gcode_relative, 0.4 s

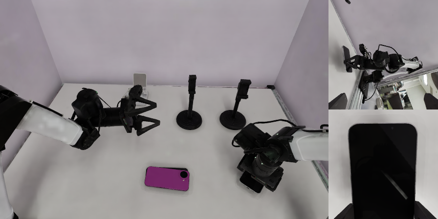R 221 -290 48, 29 -15 -94, -62 -78 -7, 71. L 297 40 239, 0 -100 9, -27 9 96, 93. Camera -170 4 676, 75 1 -67, 2 -100 1

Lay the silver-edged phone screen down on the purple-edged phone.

T1 G91 G1 X11.8 Y80.9 Z56.1 A19.8 B-15.6 C5.6 S49.6
T2 G91 G1 X-1.5 Y-7.0 Z-1.2 A0.3 B0.2 C-0.1 S94.4
